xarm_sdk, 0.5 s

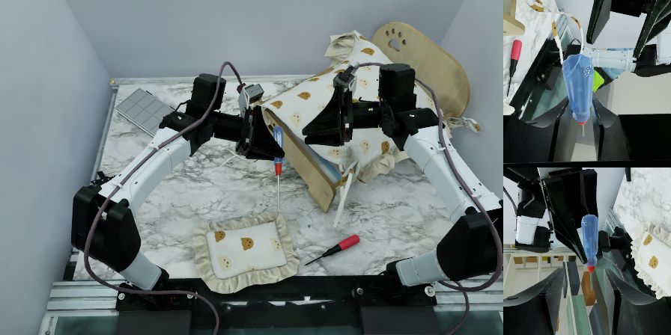R 280 -78 336, 11 98 -19, 19 -21 -96, 46. L 250 -5 305, -9 -96 -26, -23 -24 94, 21. Camera -164 46 957, 50 1 -87, -1 -100 -2
right.set_servo_cartesian([280.2, -77.7, 336.0, -101.3, -12.2, -4.0])
right.set_gripper_position(427)
left.set_servo_cartesian([250.2, -5.5, 305.2, 105.6, -11.4, -8.3])
left.set_gripper_position(198)

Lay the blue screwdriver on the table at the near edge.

right.set_servo_cartesian([281.7, -76.8, 343.8, -100.2, -14.3, -2.8])
right.set_gripper_position(433)
left.set_servo_cartesian([243.7, -11.5, 320.4, 101.6, -13.1, -8.5])
left.set_gripper_position(0)
